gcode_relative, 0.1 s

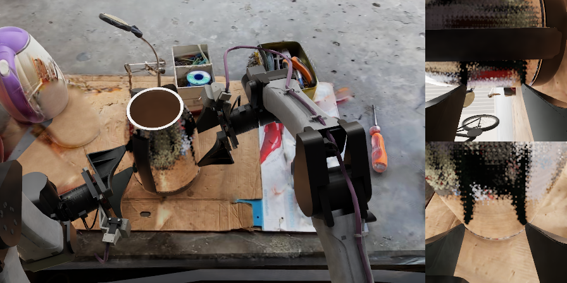R 443 40 70, -23 94 -26, 97 23 -3, 87. L 390 193 83, 56 -83 -5, -4 3 -100, 79. Camera 2 1 705, 58 1 -81, 0 -100 -1

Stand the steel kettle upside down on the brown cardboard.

T1 G91 G1 X-0.3 Y1.6 Z-0.2 A0.1 B-0.3 C-0.1 S77.6
T2 G91 G1 X0.4 Y-1.6 Z0.3 A0.0 B0.0 C0.0 S78.3
